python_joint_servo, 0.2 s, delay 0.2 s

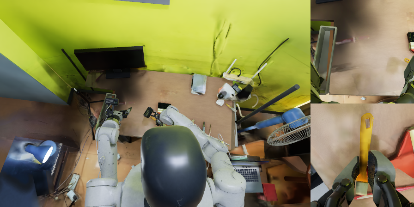R joints -46 -78 32 -71 -53 -11 67, 417 11 55, 11 30 -95, 85 -52 -6, 11. L joints 89 -85 -92 -126 78 -7 -63, 458 233 284, 81 -14 -57, -16 -99 2, 121. Camera 79 26 1359, 34 0 -94, -4 -100 -1
right.servo_j([-0.809, -1.363, 0.562, -1.238, -0.932, -0.197, 1.170])
right.gripper.move(0.011)
left.servo_j([1.555, -1.483, -1.612, -2.207, 1.358, -0.116, -1.099])
left.gripper.move(0.121)

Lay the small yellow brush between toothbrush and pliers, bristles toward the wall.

right.servo_j([-0.750, -1.277, 0.516, -1.231, -0.897, -0.535, 1.121])
right.gripper.move(0.000)
